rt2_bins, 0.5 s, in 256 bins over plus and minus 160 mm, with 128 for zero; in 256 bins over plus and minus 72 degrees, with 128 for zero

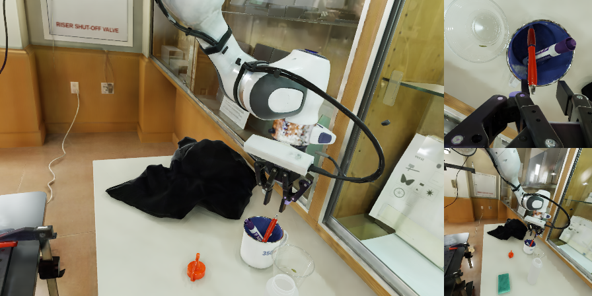R 691 -3 152, 0 0 -100, -50 87 1, 36. Camera 284 -464 545, 43 81 -41, 90 -42 12

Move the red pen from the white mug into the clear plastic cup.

0 139 130 97 128 128 128 147
